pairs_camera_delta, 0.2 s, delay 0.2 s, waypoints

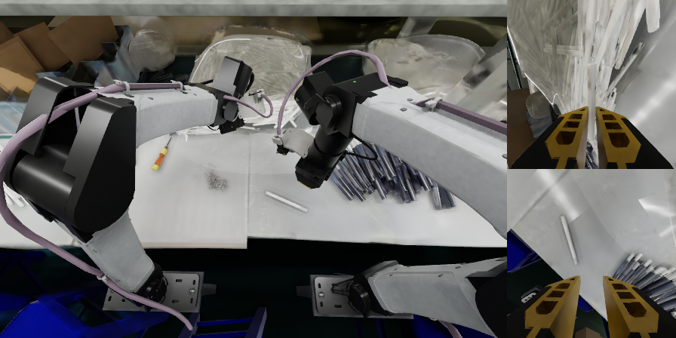R 135 11 512, -1 43 90, 57 -74 36, 28. L -71 -164 639, -6 -21 98, 27 94 22, 7. Camera 573, -1 -48 -88

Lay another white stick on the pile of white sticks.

R: position x=-47 y=+47 z=+30 rotation rx=-3.0 ry=-2.5 rz=-8.3 grip=+1 | L: position x=-17 y=-39 z=+18 rotation rx=+1.1 ry=+0.1 rz=+5.7 grip=-7
